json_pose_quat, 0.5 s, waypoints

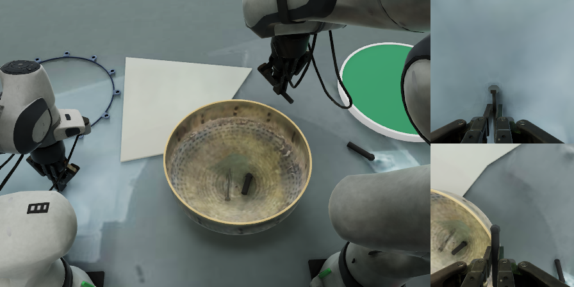R 396 -185 212, -4 2 -100, 48 -87 -4, 11. L 280 359 16, -16 7 -98, -38 -93 0, 10. Camera -225 -5 887, 57 -3 -82, -5 -100 0
{"right": {"position": [0.396, -0.185, 0.212], "rotation": [0.016, -0.968, -0.250, 0.017], "gripper": 0.011}, "left": {"position": [0.280, 0.359, 0.016], "rotation": [0.018, -0.978, 0.190, 0.088], "gripper": 0.010}}

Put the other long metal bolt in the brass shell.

{"right": {"position": [0.326, -0.156, 0.171], "rotation": [0.000, -0.961, -0.277, -0.003], "gripper": 0.000}, "left": {"position": [0.283, 0.351, 0.063], "rotation": [0.017, -0.978, 0.190, 0.085], "gripper": 0.000}}
